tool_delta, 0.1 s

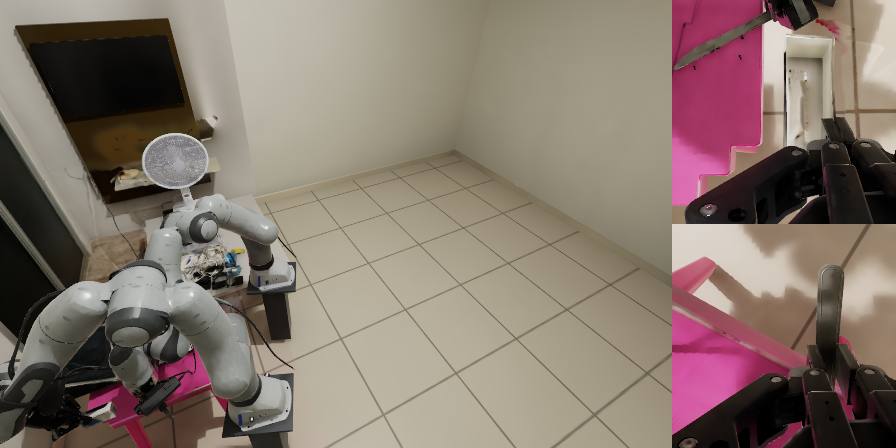R -619 1228 519, 3 100 -2, -57 0 -82, 13. L -753 1074 413, 41 89 19, 42 -1 -91, 2. Camera 1240, 0 62 79, 100 0 0

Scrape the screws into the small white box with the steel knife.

R502506497500500501487 L500500500500500500498
